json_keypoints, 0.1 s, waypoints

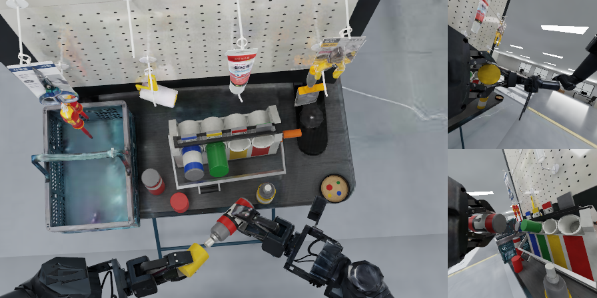R 442 -29 239, 50 86 -7, -27 8 -96, 44. L 345 79 279, 25 -97 -4, -34 -5 -94, 44. Camera 280 4 1603, 22 -1 -97, -4 -100 0
{"right": {"points": [382.4, -132.3, 246.7, 450.8, -31.2, 269.3, 433.7, -26.1, 208.0]}, "left": {"points": [314.8, 195.2, 284.0, 334.5, 77.8, 248.7, 356.1, 80.7, 308.6]}}

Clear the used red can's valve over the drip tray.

{"right": {"points": [383.6, -132.3, 246.9, 445.5, -29.1, 248.9, 440.2, -27.4, 229.7]}, "left": {"points": [314.8, 195.3, 283.0, 341.8, 79.0, 267.6, 348.6, 79.8, 286.4]}}
